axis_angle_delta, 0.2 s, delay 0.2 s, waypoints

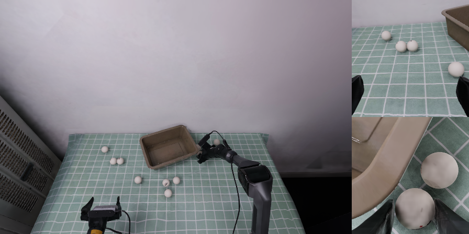R 475 -155 26, 43 32 -84, 71 -70 10, 39. L 175 308 155, 94 6 -34, 3 -99 -10, 100. Camera -79 31 950, 68 -3 -73, -2 -100 2

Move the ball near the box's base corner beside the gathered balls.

right position: -1.4 0.2 1.4; rotation: -0.29 0.70 0.65 0.5; gripper: 3.6
left position: 0.0 0.0 0.0
